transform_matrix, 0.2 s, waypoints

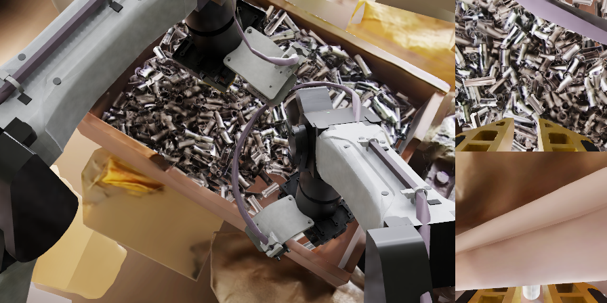R 302 -98 -10, -17 -7 -98, 64 75 -16, 14. L 432 57 154, 12 -15 -98, -93 34 -16, 17. Camera 108 -28 702, 36 10 -93, 27 -96 0
right matrix: -0.751 0.637 -0.171 0.302 0.654 0.753 -0.068 -0.098 0.085 -0.163 -0.983 -0.010; gripper: 0.014
left matrix: -0.359 -0.926 0.118 0.432 -0.928 0.340 -0.151 0.057 0.100 -0.164 -0.981 0.154; gripper: 0.017

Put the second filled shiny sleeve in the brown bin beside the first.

right matrix: -0.753 0.635 -0.170 0.302 0.652 0.755 -0.069 -0.098 0.085 -0.163 -0.983 -0.010; gripper: 0.000
left matrix: -0.357 -0.927 0.118 0.432 -0.929 0.338 -0.152 0.057 0.101 -0.164 -0.981 0.154
